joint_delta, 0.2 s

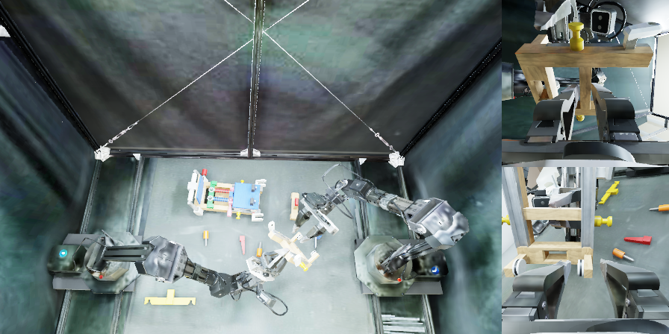R joints -52 -2 47 72 75 -114, 71 -157 151, -60 69 -41, 80 50 -33, 34. L joints -11 44 12 148 89 -85, 7 -113 190, 37 -79 48, 3 53 85, 14. Camera -215 28 1236, 44 -2 -90, 1 -100 3

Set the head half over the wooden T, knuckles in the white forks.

R500505503501499495499 L500500500500500500486
